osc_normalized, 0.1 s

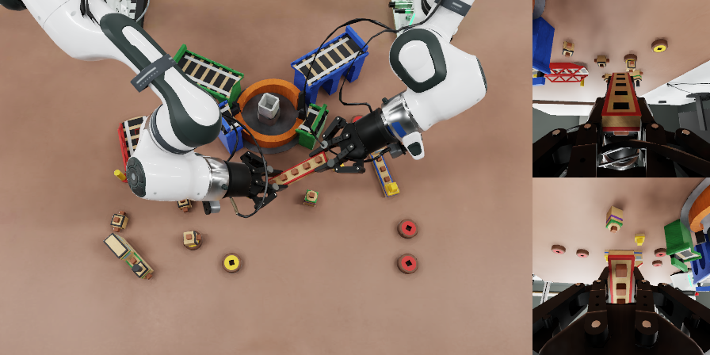R 564 39 193, -20 72 -66, -96 -27 -1, 31. L 539 127 252, 23 -76 -61, 96 28 1, 32. Camera 859 22 1059, -33 -1 -94, 0 100 -1

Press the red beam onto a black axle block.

[0.002, -0.002, 0.000, 0.000, 0.000, 0.000, 1.00, 0.000, 0.000, 0.000, 0.000, 0.000, 0.000, -0.31]
